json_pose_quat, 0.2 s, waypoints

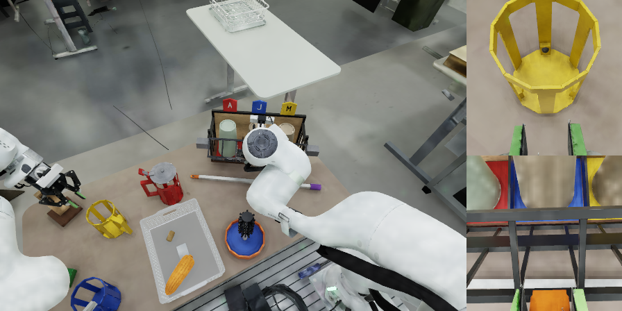R 467 -270 206, 45 -29 -85, -52 -85 1, 31. L 619 341 141, -48 -40 -78, -65 76 1, 31. Camera 21 49 943, 53 -27 -80, -45 -89 0
{"right": {"position": [0.467, -0.270, 0.206], "rotation": [0.080, 0.926, -0.259, 0.263], "gripper": 0.031}, "left": {"position": [0.619, 0.341, 0.141], "rotation": [0.310, 0.327, -0.886, 0.111], "gripper": 0.031}}

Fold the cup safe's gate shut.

{"right": {"position": [0.467, -0.270, 0.208], "rotation": [0.080, 0.926, -0.258, 0.263], "gripper": 0.000}, "left": {"position": [0.619, 0.340, 0.141], "rotation": [0.306, 0.329, -0.887, 0.110]}}
